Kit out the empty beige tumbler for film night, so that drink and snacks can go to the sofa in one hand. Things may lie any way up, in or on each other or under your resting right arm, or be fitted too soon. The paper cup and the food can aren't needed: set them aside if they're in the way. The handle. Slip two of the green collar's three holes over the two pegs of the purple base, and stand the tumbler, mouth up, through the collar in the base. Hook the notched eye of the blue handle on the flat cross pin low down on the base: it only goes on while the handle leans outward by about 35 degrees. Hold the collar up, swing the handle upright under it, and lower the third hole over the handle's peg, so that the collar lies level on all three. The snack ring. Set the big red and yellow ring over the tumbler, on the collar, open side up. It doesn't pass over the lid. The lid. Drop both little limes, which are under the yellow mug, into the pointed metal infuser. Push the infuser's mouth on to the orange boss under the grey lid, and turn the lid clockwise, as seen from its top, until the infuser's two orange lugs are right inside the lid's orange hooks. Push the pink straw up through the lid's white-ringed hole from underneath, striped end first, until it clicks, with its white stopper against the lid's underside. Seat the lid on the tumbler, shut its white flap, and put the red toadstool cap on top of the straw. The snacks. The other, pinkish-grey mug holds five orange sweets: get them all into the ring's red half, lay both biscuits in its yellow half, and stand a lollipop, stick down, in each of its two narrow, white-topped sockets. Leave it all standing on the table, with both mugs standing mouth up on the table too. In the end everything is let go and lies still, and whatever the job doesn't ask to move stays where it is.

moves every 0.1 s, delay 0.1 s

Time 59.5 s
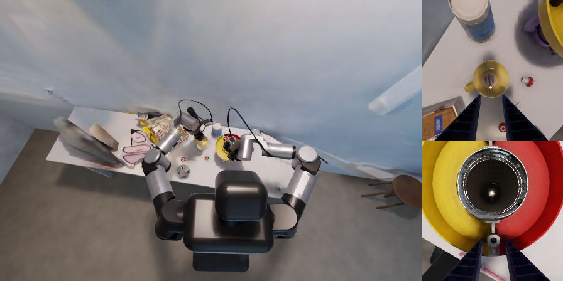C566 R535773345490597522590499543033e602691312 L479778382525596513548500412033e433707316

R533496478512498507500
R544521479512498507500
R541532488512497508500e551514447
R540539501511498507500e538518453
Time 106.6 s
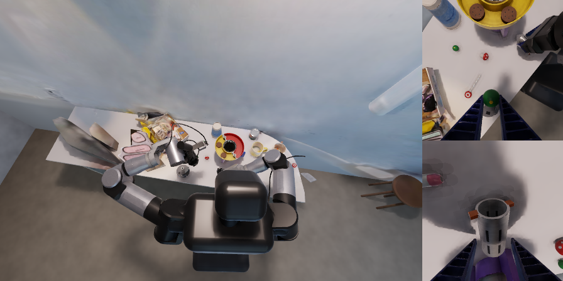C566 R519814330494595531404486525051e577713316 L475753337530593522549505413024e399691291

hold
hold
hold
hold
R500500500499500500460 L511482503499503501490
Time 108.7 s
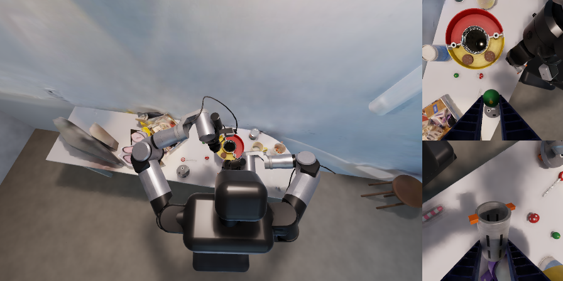C566 R516789326456590504435465567035e606701308 L505728344524597506524500403024e433675317

R495471501487515519490
R495468502486515518490e521489484 Le499490497
R494466504487516518490e519491484 Le499489497
R493466508487516518490
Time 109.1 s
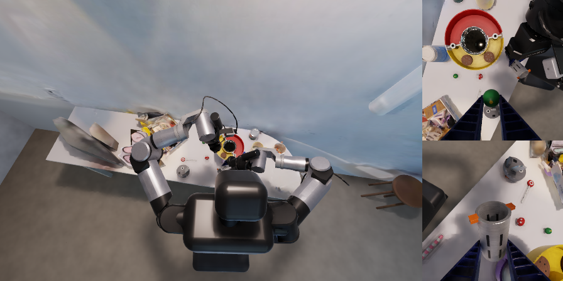C566 R514777326434575500462466586035e616698301 L505728343525597506524500403024e432674316

R492466508487516518490
R491467514488517518490
R489469515488516518490e510519483
R486471520488517518490e505527485
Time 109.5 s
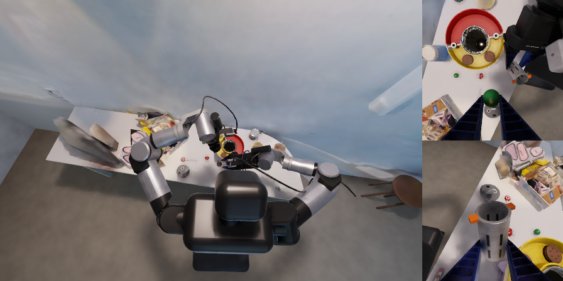C566 R511765329419558504488475596035e621697295 L505728344524597506524500403024e432673316

R484472524488518519490
R481474528489517519490 Le500493498
R480477530489517519490 Le500493498
R488486518494510511490e494519498
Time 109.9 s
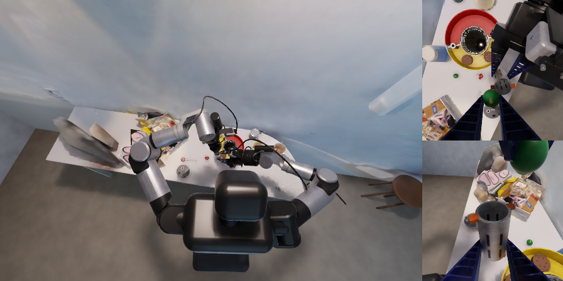C566 R504752340408534520520495598035e622707290 L505728344525597506524500403024e432672315

R497497505498503503490e498510497
hold
hold
hold
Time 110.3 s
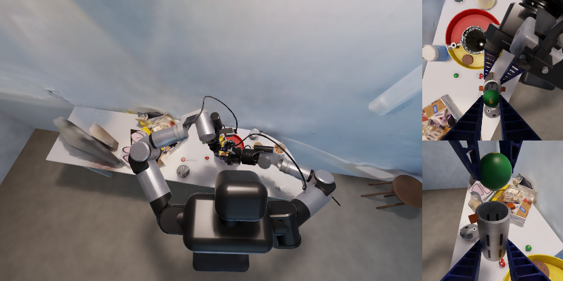C566 R502750343407529524525500597035e621711290 L505728344524597506524500403024e432671315

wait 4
L500505499
L499509499
L498515499
L499518500
L499512499
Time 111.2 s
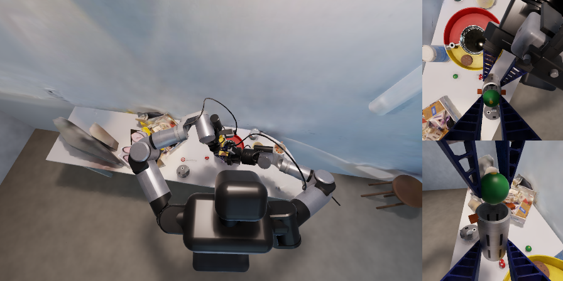C566 R502750343407529524526500597035e621711290 L505732344525597506524500403024e431672315

L499505499
hold
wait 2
L500500500500500500523
L500500500500500500523
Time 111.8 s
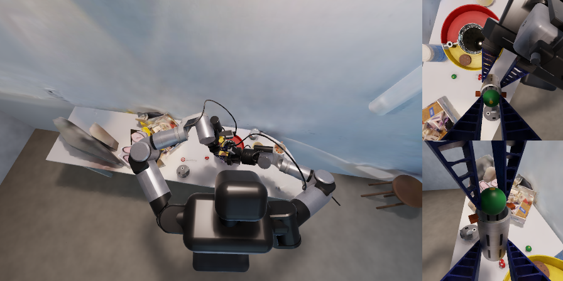C566 R502750343407529524526500597035e621711290 L504734343524597506524500403025e431674315

L500500500500500500519
hold
hold
hold
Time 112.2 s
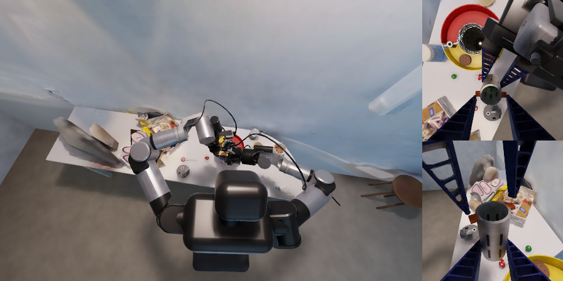C566 R502750343407529524526500597035e621711290 L504734343524597506524500403045e430673315

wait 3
L492485500
L485470499501501499500
L476495502503501496500
L470530504504501493500
L468550508503498493500
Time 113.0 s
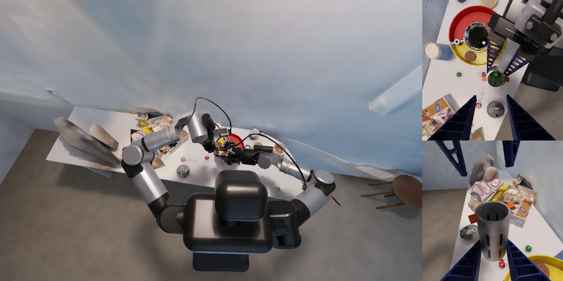C566 R502750343407529524526500597035e621711290 L499728344528596509523502403045e425672312

L473550514502494493500
L482548523501488494500e481529489
L488547531501482494500e491530495
L494545534501480493500
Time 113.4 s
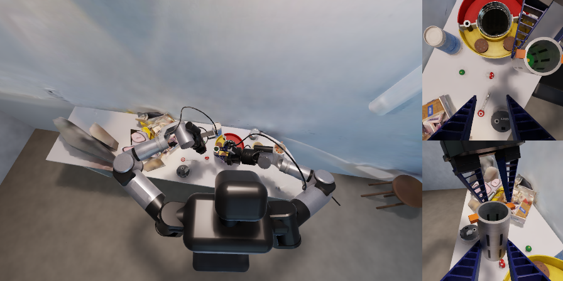C566 R502750343407529524526500597035e621711290 L488750353536592518536504407045e411684305

L493545534501480493500
L493547531501481495500
L492550529501482496500
L492552526500484497500
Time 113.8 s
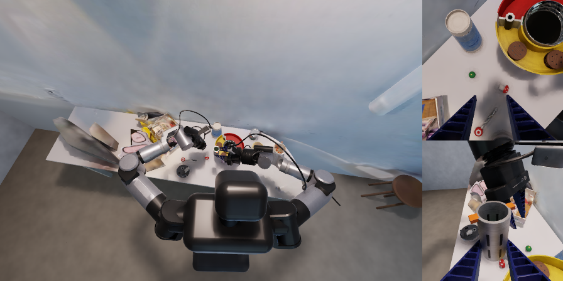C566 R502750343407529524526500597035e621711290 L485768368537587531561502421045e412695305

L490553524499484498500
L491554521499485499500e515538502
L490555519499486500500e518539501
L491555517499485500500
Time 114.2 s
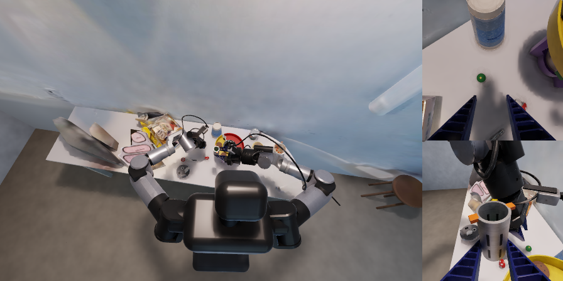C566 R502750343407529524526500597035e621711290 L483787377533586538575501434045e416706307

L490554519499485500500
L494534509499492500500
L495511503
L499499502
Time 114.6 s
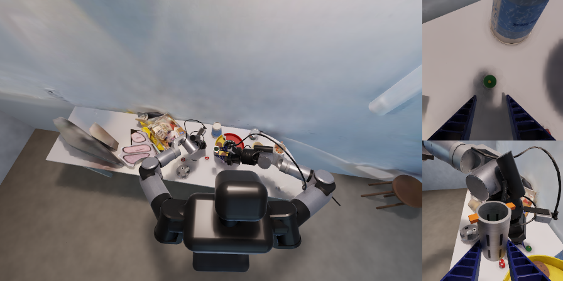C566 R502750343407529524526500597035e621711290 L480806383526587542586500448045e425719308

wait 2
L502510507
L504522512
L506525511
L504522510
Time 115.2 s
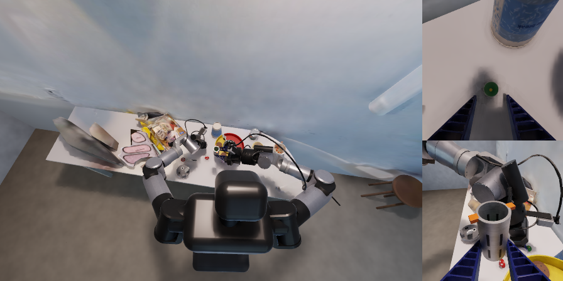C566 R502750343407529524526500597035e621711290 L481811386526587543585500448045e429721308

L502511506
L500504502
hold
hold
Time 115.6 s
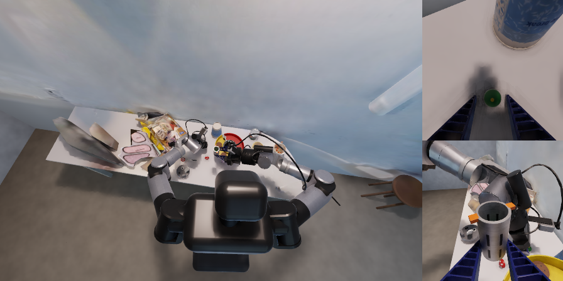C566 R502750343407529524526500597035e621711290 L481816388525587543586500449045e434723309

hold
hold
hold
hold
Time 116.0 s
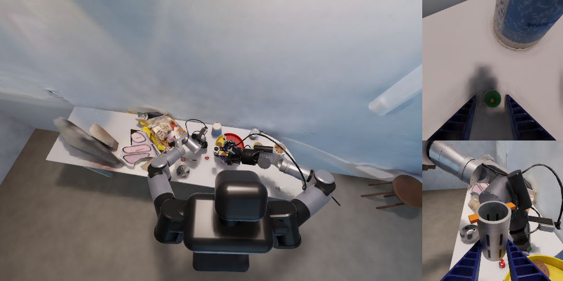C566 R502750343407529524526500597035e621711290 L482816388526587543586500449045e434723309

hold
L500500500500500500460
L500500500500500500460
L500500500500500500468
L500500500500500500477
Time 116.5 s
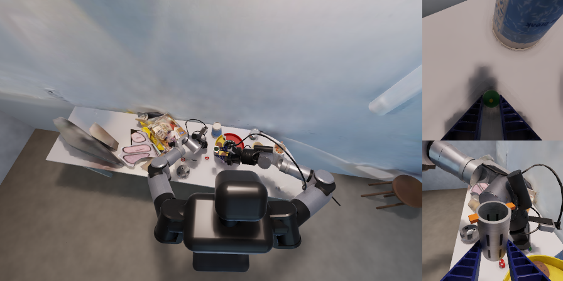C566 R502750343407529524526500597035e621711290 L482816388526587543586500448024e433723309

L500500500500500500477
L500500500500500500477
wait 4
L500480499
L500459499
L503446490501503500490
L507446477501505500490
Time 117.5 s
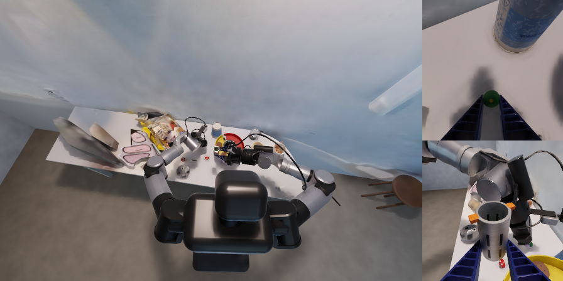C566 R502750343407529524526500597035e621711290 L481805387526587542586500449024e429718309

L508449469500506500490
L509449469500506500490e475481490
L509448468500506500490e477482489
L508449468501506499490
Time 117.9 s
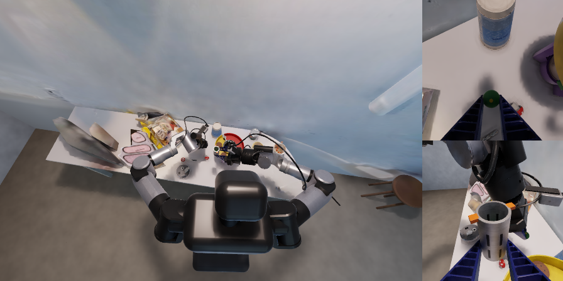C566 R502750343407529524526500597035e621711290 L483787377528587540582500443024e418709307

L507449468501506499490
L507448469500507500490
L508446472500508500490
L507445475501509500490
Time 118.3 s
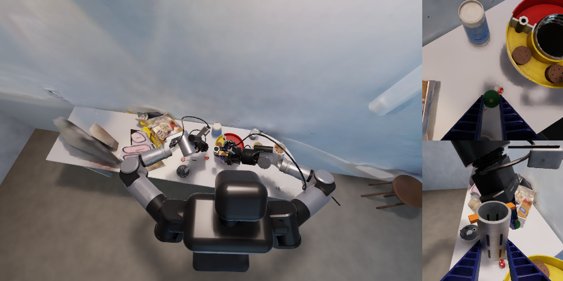C566 R502750343407529524526500597035e621711290 L486767363532587537577499437024e411700304

L507444478502512500490
L508443481502513500490e497481498
L513445483501514500490e505486504
L520447482501515500490
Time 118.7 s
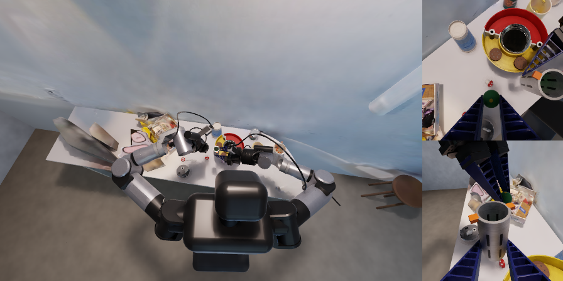C566 R502750343407529524526500597035e621711290 L490742352538587531564499423024e409689303

L533461481502513500490
L545475479502512500490
L529490485501507501490
L508497495
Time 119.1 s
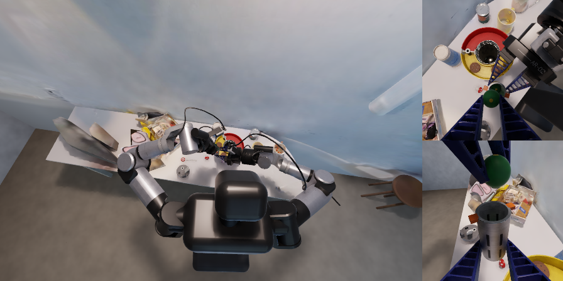C566 R502750343407529524526500597035e621711290 L504728344544586525549500413024e416685309

L498501500
hold
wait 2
L499504501
L499509501
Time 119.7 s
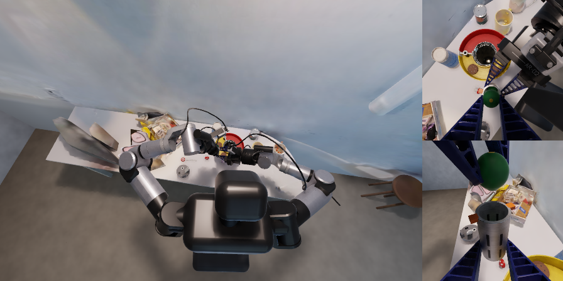C566 R502750343407529524526500597035e621711290 L505728344543587525549501413024e417684310

L499514500
L500517500
L500511500
L500504499
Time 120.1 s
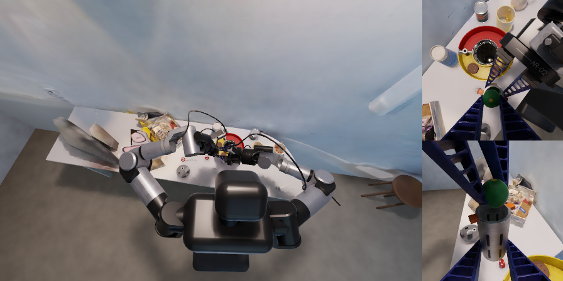C566 R502750343407529524526500597035e621711290 L504732344543587525549501413024e417686309

hold
hold
L501499500500500499523
L501499500500500499523
L500500500500500500519
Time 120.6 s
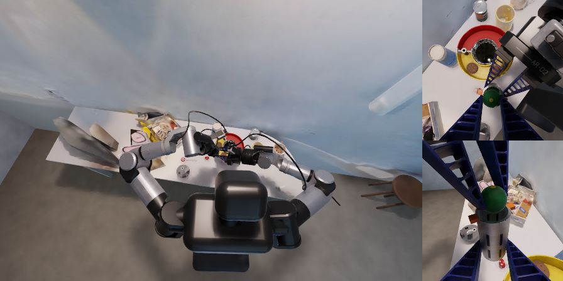C566 R502750343407529524526500597035e621711290 L504733344543587525549501413034e416687309

hold
hold
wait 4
L491485495499497500500
L481470489498495499500
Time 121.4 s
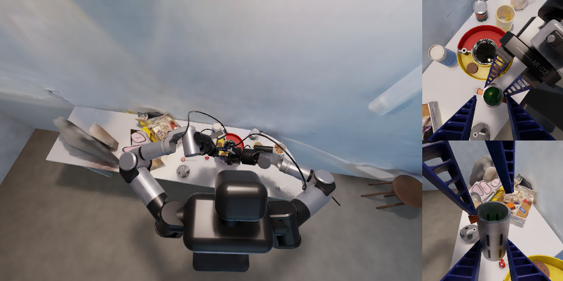C566 R502750343407529524526500597035e621711290 L504732343543587525550500413045e416686309

L479487491497484498500
L480513494495474497500
L481527491493473497500
L481528492493473497500
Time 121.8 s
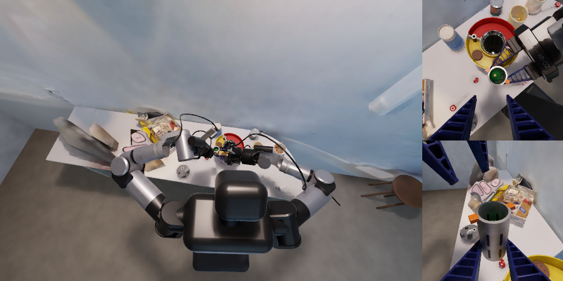C566 R502750343407529524526500597035e621711290 L496730341539587530568494427045e411683304

L481528491493473498500e492511493
L481528491492473498500e493513494
L482527491492473497500
L481527492493472497500
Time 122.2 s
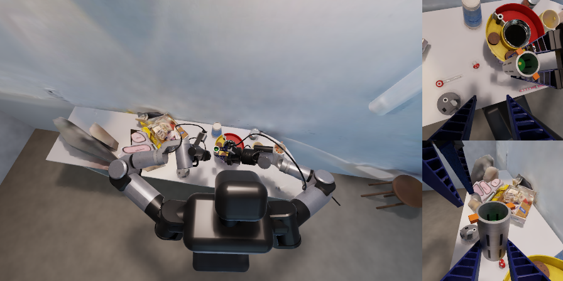C566 R502750343407529524526500597035e621711290 L488741338530589535591485462045e407686301

L480528492493472497500
L480528491493473498500
L480528491492472498500
L481527491492472497500
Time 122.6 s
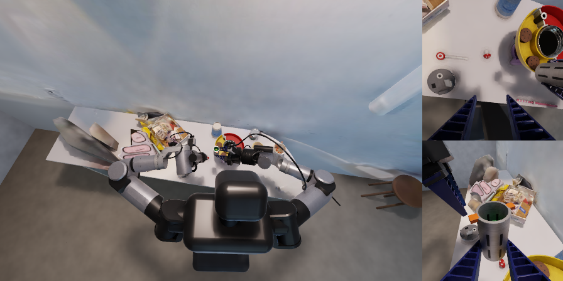C566 R502750343407529524526500597035e621711290 L479753334517592535597478510045e404691298

L481527491492472497500
L480528491493472497500e496519493
L480528491493472498500e496521492
L482528490492472497500
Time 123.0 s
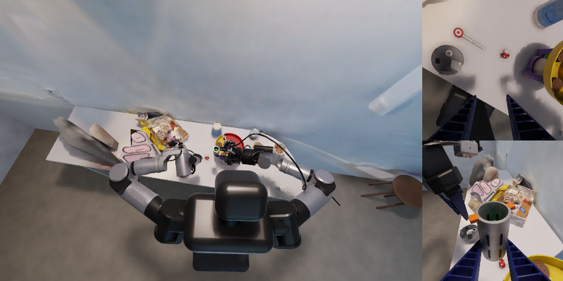C566 R502750343407529524526500597035e621711290 L471764331508595531583477551045e403696295

L481527493492472497500
L480527492492472497500
L481527492493472497500
L481527492493471497500
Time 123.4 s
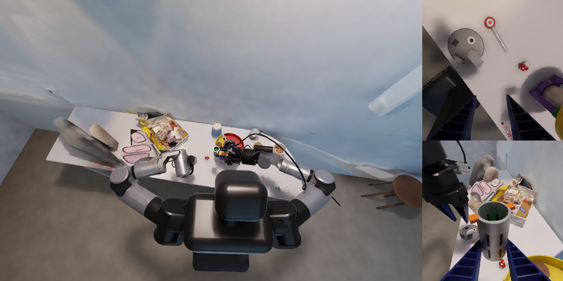C566 R502750343407529524526500597035e621711290 L464775327501598522554481582045e401702292

L480528492492471497500
L480528493492471497500e495515485
L480527493493471497500e495516484
L481527492493471497500
